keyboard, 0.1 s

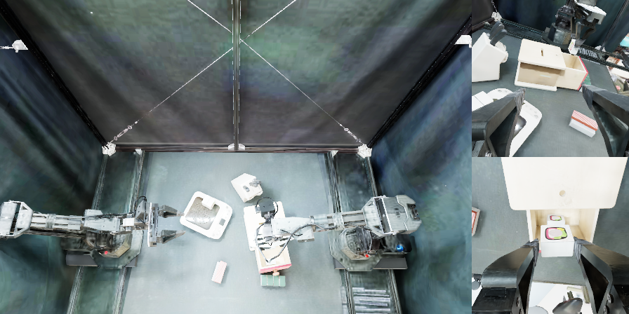R 119 1078 201, 1 100 0, 99 -1 17, 36. L -186 1042 265, 99 14 8, 12 -31 -94, 62. Camera 1252, 0 89 45, 100 0 0

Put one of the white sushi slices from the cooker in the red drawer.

R> d1 f3 x11
